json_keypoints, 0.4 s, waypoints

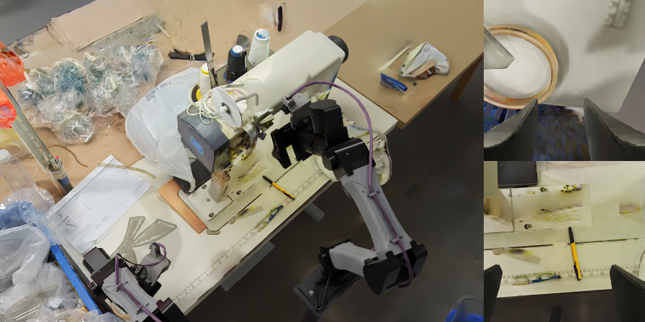R 272 -271 310, 83 0 -56, 0 -100 -1, 87. L 258 243 63, 6 -25 -97, -97 -24 1, 36. Camera -175 246 1255, 42 -35 -84, -63 -77 0
{"right": {"points": [172.5, -270.9, 376.6, 272.3, -217.2, 310.2, 271.8, -324.2, 309.1]}, "left": {"points": [251.6, 273.1, 178.5, 231.1, 236.0, 62.8, 285.6, 249.3, 62.4]}}

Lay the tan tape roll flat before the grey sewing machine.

{"left": {"points": [259.8, 267.4, 140.9, 238.5, 229.9, 25.5, 292.8, 241.7, 25.0]}}
